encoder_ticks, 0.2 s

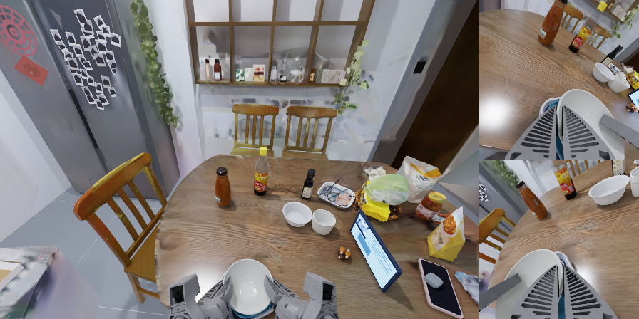R joints -104 -33 -15 -145 48 -17 -27, 327 -60 69, 75 34 -57, 4 -88 -47, 8. L joints 105 29 15 -145 -45 18 25, 327 62 67, 75 -32 -58, -1 -88 47, 9. Base. Camera 51 27 671, 84 0 -55, 0 -100 0
867,1667,1873,400,2598,1860,1745,8,3245,2375,2217,402,1531,2257,2336,9,0,0,2048

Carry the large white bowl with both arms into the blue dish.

873,1671,1868,415,2590,1869,1753,0,3241,2374,2224,418,1540,2243,2324,0,0,0,2048
